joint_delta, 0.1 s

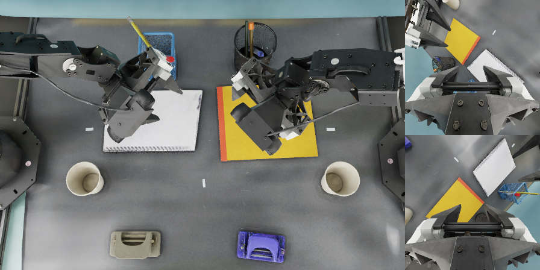R joints -13 -4 31 6 39 -67, 81 -79 131, 4 42 -91, 63 69 34, 64. L joints 20 -9 37 -27 30 94, 87 79 151, -3 -60 -80, -59 66 -46, 64. Camera -160 -8 785, 28 3 -96, 1 -100 -2

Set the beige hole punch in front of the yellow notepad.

R573536454448502660501 L439461579522451371501
